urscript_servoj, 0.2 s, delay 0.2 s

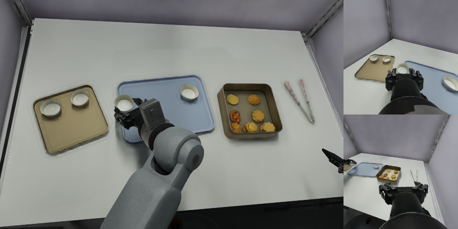R joints -120 73 72 136 20 -33 -37, 305 -349 171, 80 19 -58, 25 -97 3, 102. L joints 71 -74 -3 -113 -52 27 -76, 484 222 66, 69 37 -63, 47 -88 0, 58. Camera 151 206 718, 41 -17 -90, -8 -99 15
servoj([-2.1005, 1.2663, 1.2588, 2.3683, 0.3504, -0.5740, -0.6376]) # right
rq_move(0) # right
servoj([1.2385, -1.2959, -0.0518, -1.9665, -0.9078, 0.4747, -1.3211]) # left
rq_move(111) # left

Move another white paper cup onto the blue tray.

servoj([1.1459, -1.3798, 0.0407, -1.8711, -0.8714, 0.4825, -1.3353]) # left
rq_move(118) # left
